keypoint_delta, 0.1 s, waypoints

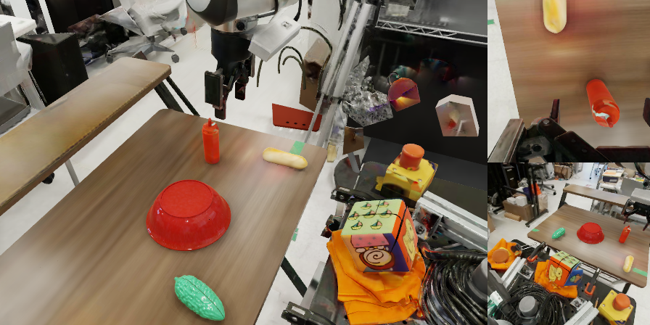R -26 433 687, -4 100 -1, -46 -2 -89, 81. Camera 570, 0 64 77, 100 0 0

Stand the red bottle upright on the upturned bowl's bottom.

R471503508508498497511503505
